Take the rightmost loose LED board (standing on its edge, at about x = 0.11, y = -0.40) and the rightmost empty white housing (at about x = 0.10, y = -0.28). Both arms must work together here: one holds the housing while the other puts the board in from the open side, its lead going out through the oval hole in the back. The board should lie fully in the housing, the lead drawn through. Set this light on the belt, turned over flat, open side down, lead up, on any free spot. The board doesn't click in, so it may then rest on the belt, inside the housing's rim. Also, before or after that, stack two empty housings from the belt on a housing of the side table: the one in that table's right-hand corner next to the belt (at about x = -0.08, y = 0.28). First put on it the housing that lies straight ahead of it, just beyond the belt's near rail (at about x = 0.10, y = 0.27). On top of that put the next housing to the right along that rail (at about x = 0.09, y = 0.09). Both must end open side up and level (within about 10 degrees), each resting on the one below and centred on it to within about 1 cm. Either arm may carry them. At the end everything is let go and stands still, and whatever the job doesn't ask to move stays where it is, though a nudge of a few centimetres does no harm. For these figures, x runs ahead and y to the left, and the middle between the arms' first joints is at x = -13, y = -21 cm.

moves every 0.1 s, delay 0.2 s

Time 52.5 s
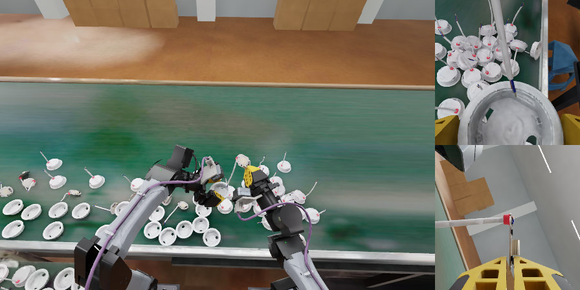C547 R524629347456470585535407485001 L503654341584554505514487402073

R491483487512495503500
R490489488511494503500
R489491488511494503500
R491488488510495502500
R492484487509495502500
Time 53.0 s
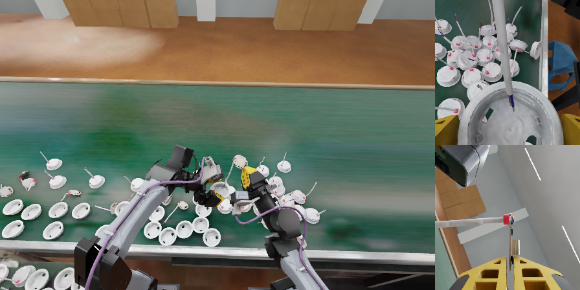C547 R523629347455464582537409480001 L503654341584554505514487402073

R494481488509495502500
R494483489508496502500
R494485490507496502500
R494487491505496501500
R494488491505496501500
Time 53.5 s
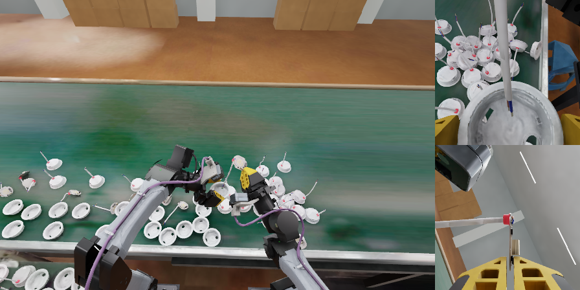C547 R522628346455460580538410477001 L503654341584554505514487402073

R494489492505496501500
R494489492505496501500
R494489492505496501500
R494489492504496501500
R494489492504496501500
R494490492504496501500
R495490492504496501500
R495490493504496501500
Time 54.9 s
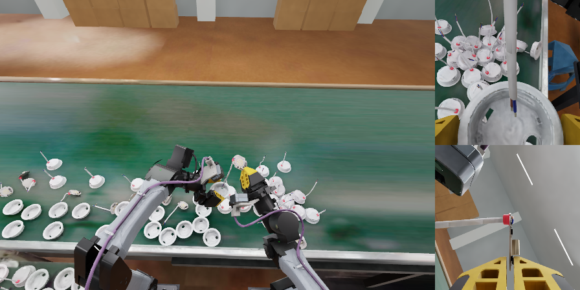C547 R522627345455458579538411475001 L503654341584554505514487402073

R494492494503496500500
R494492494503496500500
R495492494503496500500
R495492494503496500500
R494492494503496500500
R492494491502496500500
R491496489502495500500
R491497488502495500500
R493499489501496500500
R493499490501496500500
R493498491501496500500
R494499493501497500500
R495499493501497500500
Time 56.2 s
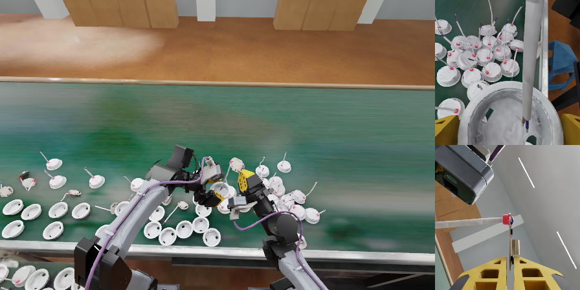C547 R520629344452459578539411477001 L503654341584554505514487402073

R496498494
R496495494
R497493494502498501500
R497493494502498501500
R497493494502498501500
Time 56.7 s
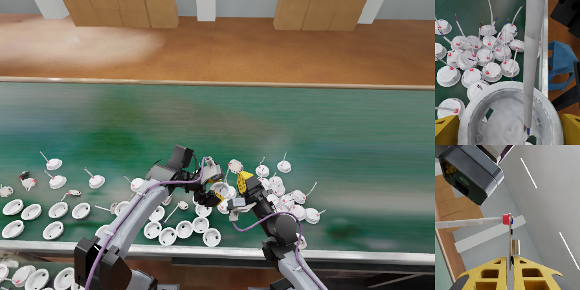C547 R519630343451460578538410479001 L503654341584554505514487402073

R497493494502498501500
R497493494502498501500
R498493494
R498493494
R498494495
R499494495
R499494496
R499494496
R499494496
R499494496
R499494496
R499494496
R499494496
R499494496
R499495496
R499495496
R499495496
R499495497
R499496497
R499496497
R497500498500499500500
R496505499499498500500
R496508499498498499500
R497511499
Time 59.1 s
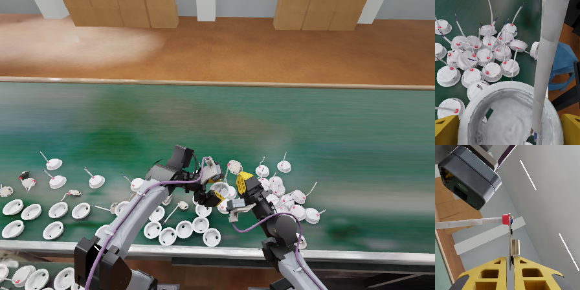C547 R518630342450460577539410478001 L503654341584554505514487402073

R497511499498499499500
R497511498498499499500
R497510497498499499500
R497510497498500499500
R497510496499502498500
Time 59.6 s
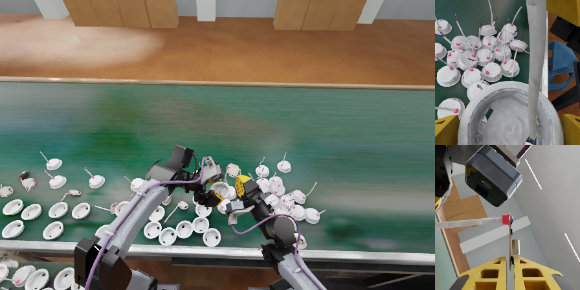C547 R517635342449464578538409482001 L503654341584554505514487402073

R497508495499503498500
R499507496500504498500
R500508498499505498500
R501507500499504498500
R500507500499504498500
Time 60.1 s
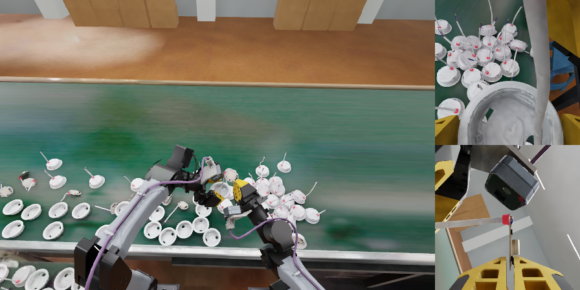C547 R516639340449466579535408483001 L503654341584554505514487402073

R500507499499504498500
R499507498499503498500
R500505499499503499500
R502502500
hold
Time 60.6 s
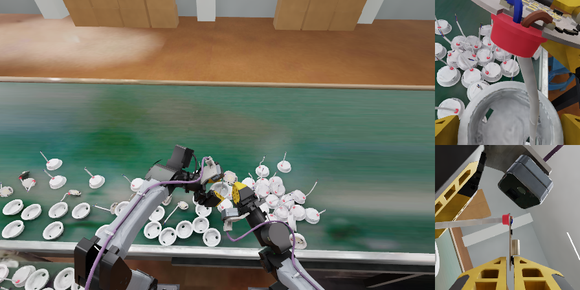C547 R515641340451467581533407482001 L503654341584554505514487402073

hold
hold
hold
hold
hold
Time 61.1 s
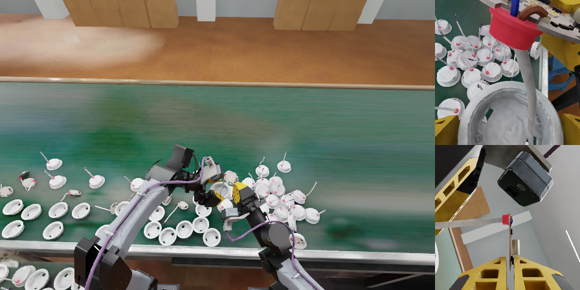C547 R516641340453467582533407482001 L503654341584554505514487402073

hold
hold
hold
hold
hold
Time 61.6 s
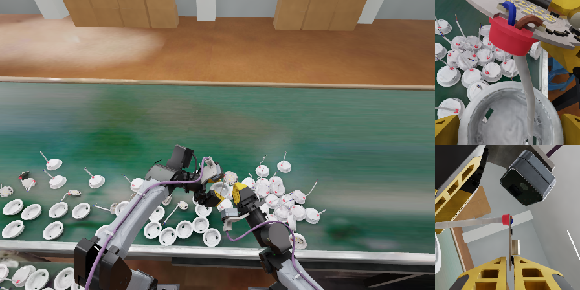C547 R516642340453468582532407483001 L503654341584554505514487402073

R495507499495501494500
R492513497492502489500
R492513498491502489500
R493511502489503486500
R494508505487503484500
R495502504489502487500
R495502503488501486500
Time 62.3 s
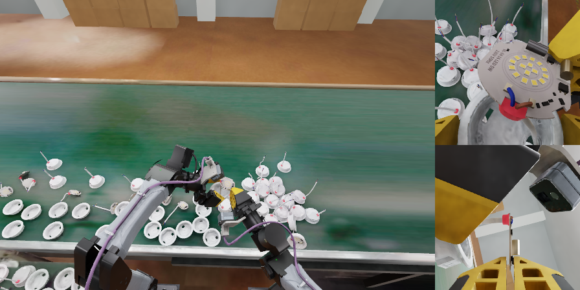C547 R513648338450485585519402494001 L503654341584554505514487402073

R494505504485500483500
R493504504482499481500
R494504504481498480500
R494510503480497479500
R494516502479497479500
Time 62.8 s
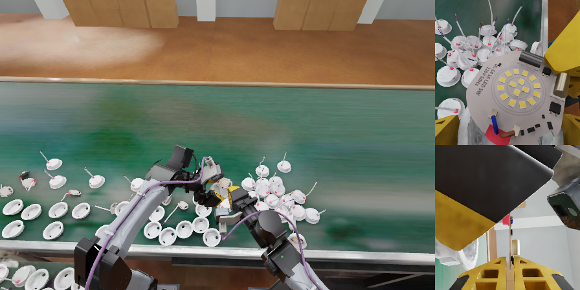C547 R511645339449507586501400509001 L503654341584554505514487402073

R495516500482497482500
R496512499486497486500
R498507498492498492500
R499500499496498496500
R498497500
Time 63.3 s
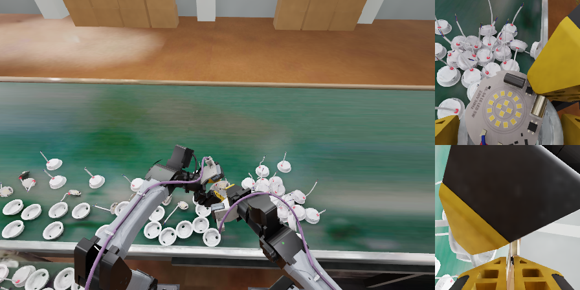C547 R510651339452536580480407530001 L503654341584554505514487402073

R497493501
R497490502
R497490502
R497490502
R497490502
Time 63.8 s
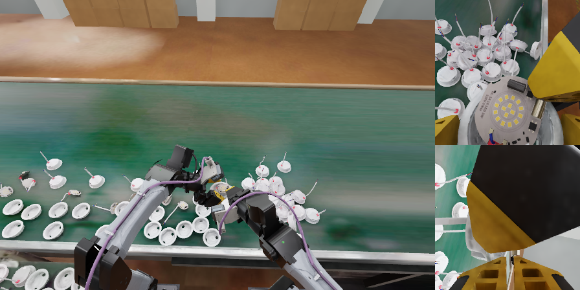C547 R510653339453539579478408532001 L503654341584554505514487402073

R497490502
R497490502
R496491502
R497494502
R498496501
R499497500
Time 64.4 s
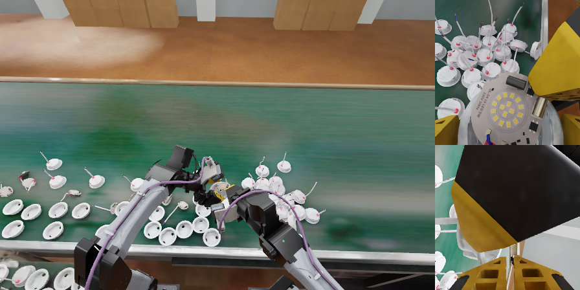C547 R510651339453538579478408531001 L503654341584554505514487402073

R499497500
R499497500
R499497500
R498497500
R498497500
R499497500
R499498500
R499498500
R498498500
R499498500
R499498500
R499500499496497496500
R498502497492494491500
R496505497489491488500
R496511497486490487500
R497516496486490488500
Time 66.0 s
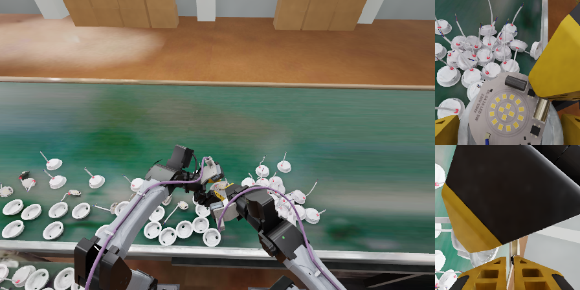C547 R509649340452544576472410534001 L503654341584554505514487402073

R497517495487491490500
R499514493491493493500
R500511494494495496500
R500507495496497498500
R500505497497498500500
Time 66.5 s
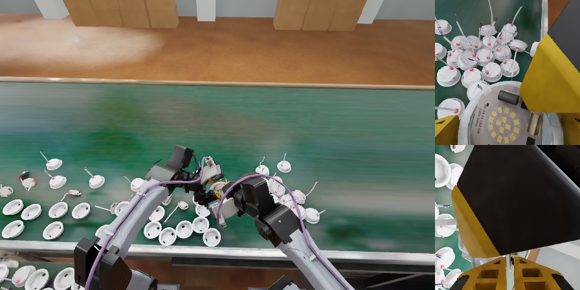C547 R508652339452558566459419541001 L503654341584554505514487402073

R500503498
R499502499
R500503499
R500502499
R500502499
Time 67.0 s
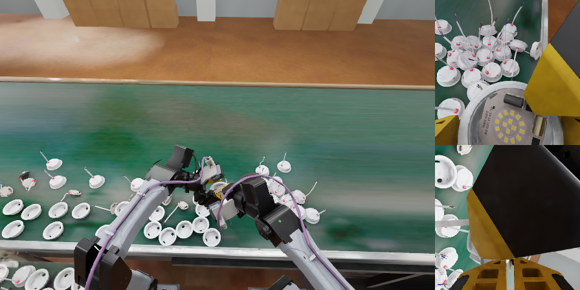C547 R508652339452559565458419542001 L503654341584554505514487402073

R500502499
R500502499
R500502499
R500502499
hold
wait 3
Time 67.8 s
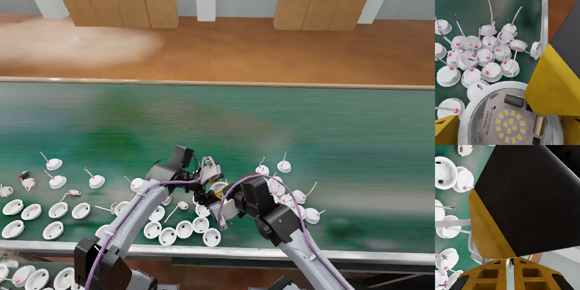C547 R508653339451559565458419542001 L503654341584554505514487402073

hold
hold
hold
R500501501500500499514
R500501501500500499509
R500501501500500499505
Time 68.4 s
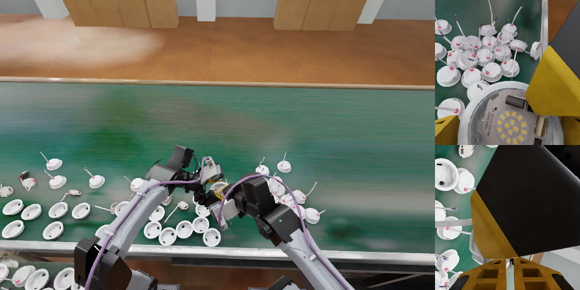C547 R508653338451559564458420542003 L503654341584554505514487402073

hold
hold
hold
hold
hold
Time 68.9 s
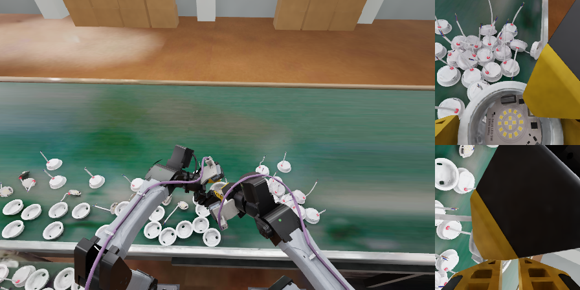C547 R508653339451559564458420542008 L503654341584554505514487402073

R504495496
R507491492
R511490488504502501500
R514491486508504501500
R518496486513505502509 L499499501497498499490
R519504489515505501509 L498498502495496499490
R516507496515503501517 L496497503489491498490
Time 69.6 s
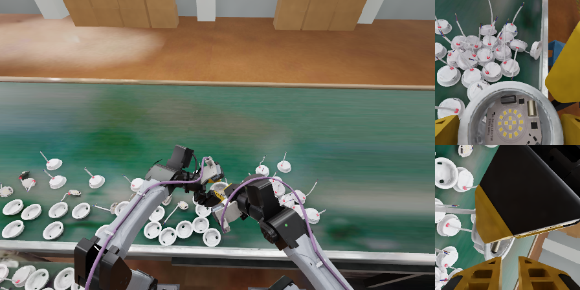C547 R511650334451556567459418539011 L503654341584554505514487402073

R513501502515501502512 L494496504485487498490
R510495504515499503519 L492495505481484498490
R510493504515498504513 L492494506480483497490
R505492500514495505518 L491493506479482497490
R502492497513494506512 L490492505479481497490
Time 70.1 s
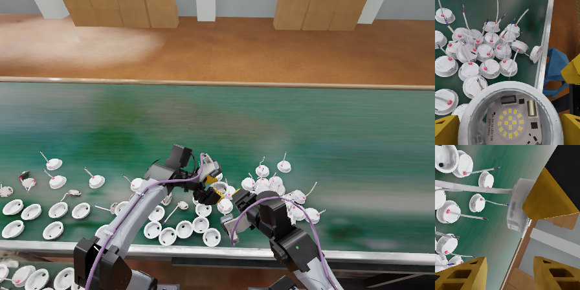C547 R518653333454548575459414530039 L501654343584554507527470408073

R498490494513493507518 L490490505478481497490
R497490492512493508512 L490490505478481498490
R494490490512493508518 L490490505478481498490
R493490489512494508513 L490490506478481498490
R491490489511494509518 L490491507478480499490
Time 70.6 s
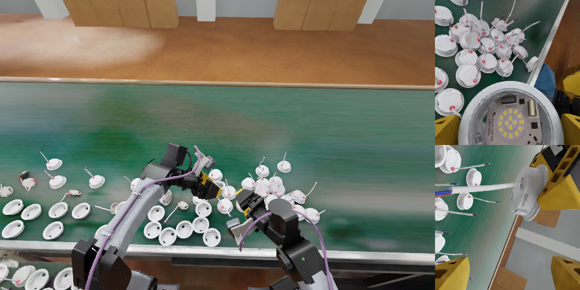C547 R520652330448537577463409519066 L498653344583554510543447427073

R489490488510495509511 L489491507478480499490
R485490488510495510510 L489492507478480499490
R483491489509496511505 L488494508478480500490
R484493495508499512500 L488495508478480500490
R486491500508502513500 L488495508477480500490
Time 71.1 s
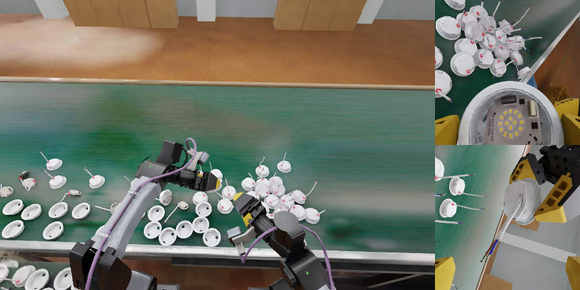C547 R516650325439525575469405506087 L495651346582555514554430454073

R487489506508503514500 L488497509477480500490
R488487511508504514500 L489499509476480500490
R487486519508505515500 L489501510475480501490
R485487524507505515500 L489503510475479501490
R484487530506505515500 L488503511475479501490
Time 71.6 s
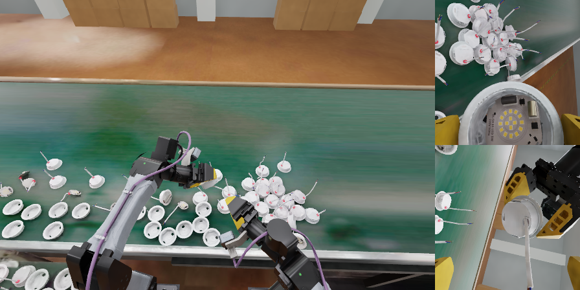C547 R509650326435515575478402500087 L492647347581557517559421485073

R485484533507505516500 L488503510475479501490
R488480534507505516500 L489502510477481501490
R491479531507505516500 L490503508480484501490
R496477526508505515500 L491504507483486501490
R499472517509504514500 L492505506487489502490
